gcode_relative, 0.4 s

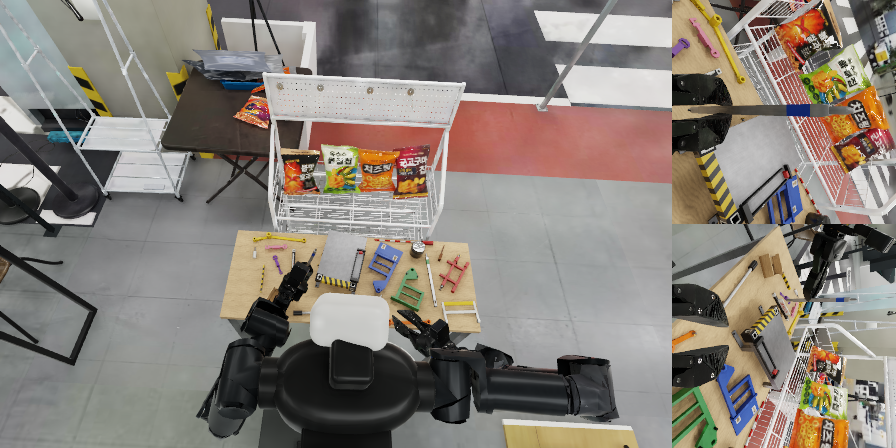R 266 -186 190, 69 59 -42, 65 -76 -1, 23. L 447 124 169, 80 -26 -55, -44 -87 -22, 10. Camera -125 42 1408, 52 -1 -85, 2 -100 3

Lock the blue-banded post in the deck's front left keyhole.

T1 G91 G1 X0.0 Y0.0 Z0.0 A0.0 B0.0 C0.0 S23.3
T2 G91 G1 X-5.5 Y-22.8 Z8.4 A-8.4 B1.3 C8.7 S0.0
